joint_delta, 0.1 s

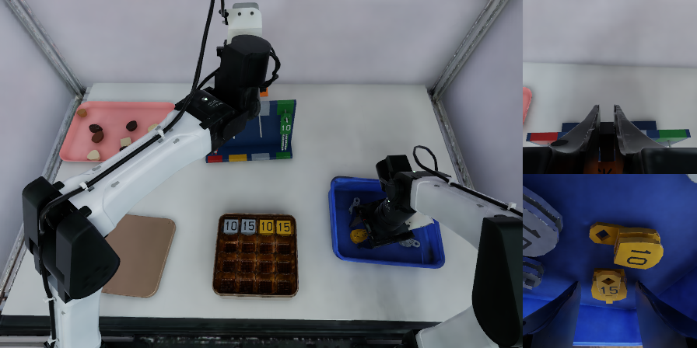R joints 2 99 52 -43 0 78, 267 -261 18, 1 0 -100, -96 -26 -1, 46. L joints -38 122 113 -8 -40 -10, 536 19 294, 97 5 -22, 5 -100 0, 12. Camera 27 -23 737, 49 1 -87, 1 -100 0

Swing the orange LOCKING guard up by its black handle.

R500500500500500500499 L513520529500518507497
